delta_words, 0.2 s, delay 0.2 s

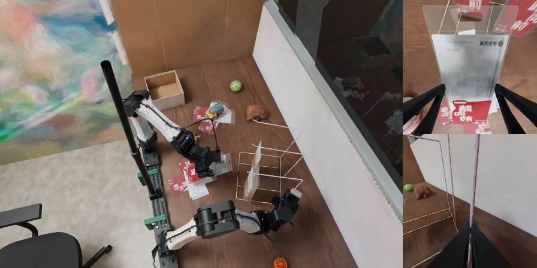R 384 1092 388, 60 16 78, 79 1 -61, 3. L 43 1112 511, 52 85 4, 9 -1 -100, 82. Camera 1240, 0 85 52, 100 0 0

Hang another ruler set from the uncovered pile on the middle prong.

R right 0 close 3 L right 33 up 47 away 13 tipaway 2 cw 5 tipright 22 close 11
